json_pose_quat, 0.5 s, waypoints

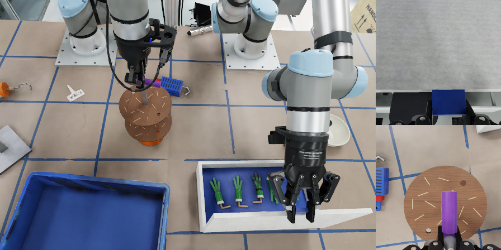R 444 -77 290, 0 0 -100, 98 -17 0, 15. L 796 272 304, 79 2 -61, -2 100 1, 37. Camera 878 10 813, -50 6 -86, 2 100 6
{"right": {"position": [0.444, -0.077, 0.290], "rotation": [0.001, 0.766, 0.642, 0.002], "gripper": 0.015}, "left": {"position": [0.796, 0.272, 0.304], "rotation": [0.439, -0.006, 0.898, 0.006], "gripper": 0.037}}

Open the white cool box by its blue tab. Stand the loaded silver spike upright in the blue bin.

{"right": {"position": [0.444, -0.077, 0.291], "rotation": [0.000, 0.769, 0.640, -0.001], "gripper": 0.000}, "left": {"position": [0.831, 0.273, 0.297], "rotation": [0.419, -0.005, 0.908, 0.007], "gripper": 0.000}}
